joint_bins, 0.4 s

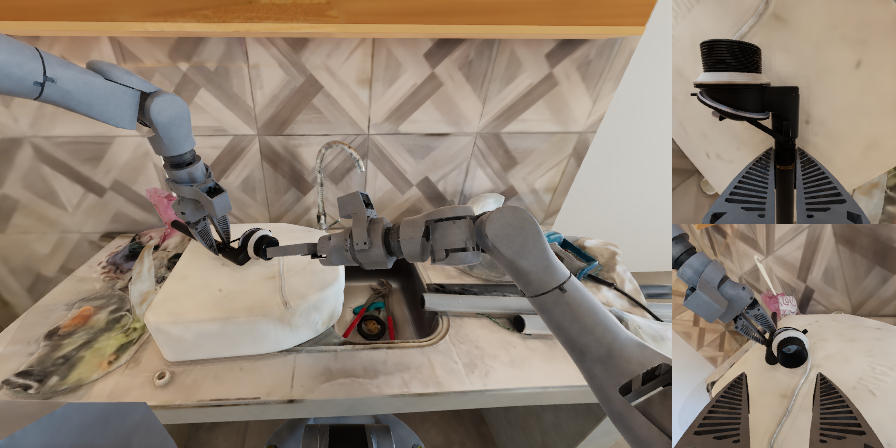R joints -65 -30 -22 -125 88 -60 -21, 244 130 212, 41 82 -40, 68 -57 -47, 88. L joints -48 51 148 -92 -16 -9 -57, 329 323 168, 20 -2 -98, -80 57 -18, 26. Base. Camera -235 25 560, 86 0 -50, 1 -100 0

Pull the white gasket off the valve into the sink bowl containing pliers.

147 138 107 160 99 137 158 186 127 128 128 128 128 127 127 0 128 128 128
